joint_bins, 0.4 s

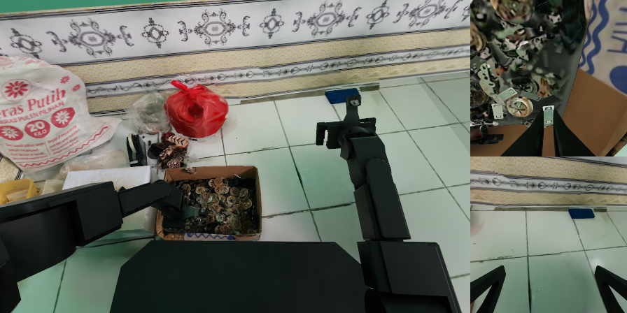R joints -6 9 -1 -90 0 1 39, 611 -277 352, 85 -10 -52, -1 -99 17, 99. L joints 29 -25 -79 51 14 -41 -39, 390 221 73, -14 6 -99, -99 0 14, 10. Torso joints 294. Base. Camera 218 25 835, 50 0 -86, 1 -100 1

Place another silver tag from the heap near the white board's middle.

128 128 128 128 128 128 128 253 128 125 130 133 135 126 118 20 128 128 128 128
